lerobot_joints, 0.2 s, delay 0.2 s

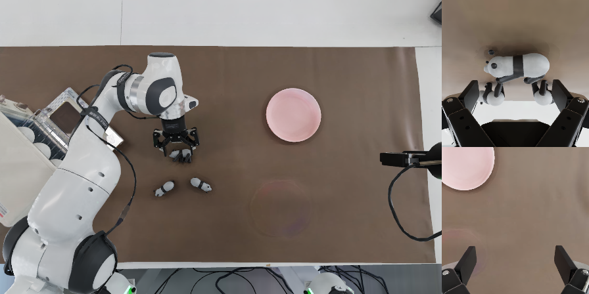R joints 65 -40 -51 -120 -34 100 24, 484 -433 308, 13 0 -99, 2 -100 1, 88. L joints -20 52 -8 -61 -11 72 -25, 511 140 38, -72 -2 -70, 4 -100 -1, 88. Camera 448 -7 879, 11 0 -99, 0 -100 0
{"right_j1.pos": 64.9, "right_j2.pos": -39.9, "right_j3.pos": -51.2, "right_j4.pos": -120.2, "right_j5.pos": -33.6, "right_j6.pos": 100.1, "right_j7.pos": 23.6, "right_grip.pos": 100, "left_j1.pos": -19.7, "left_j2.pos": 52.2, "left_j3.pos": -8.0, "left_j4.pos": -61.2, "left_j5.pos": -11.4, "left_j6.pos": 71.9, "left_j7.pos": -25.2, "left_grip.pos": 100}

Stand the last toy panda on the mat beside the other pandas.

{"right_j1.pos": 64.9, "right_j2.pos": -39.9, "right_j3.pos": -51.2, "right_j4.pos": -120.2, "right_j5.pos": -33.6, "right_j6.pos": 100.1, "right_j7.pos": 23.6, "right_grip.pos": 100, "left_j1.pos": -19.1, "left_j2.pos": 50.2, "left_j3.pos": -7.9, "left_j4.pos": -66.7, "left_j5.pos": -12.7, "left_j6.pos": 76.6, "left_j7.pos": -26.3, "left_grip.pos": 100}
